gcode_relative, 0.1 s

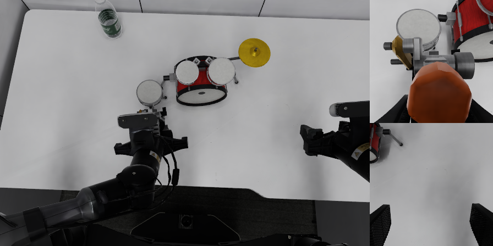R 268 -265 274, 56 11 -82, 16 -99 -2, 76. L 265 98 169, 64 -1 -77, 14 -98 13, 45. Camera 100 16 864, 27 2 -96, 6 -100 0

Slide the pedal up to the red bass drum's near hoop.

T1 G91 G1 X0.0 Y0.0 Z0.0 A0.0 B0.0 C0.0 S75.4
T2 G91 G1 X3.9 Y-10.6 Z-7.9 A0.8 B0.5 C-0.1 S0.0
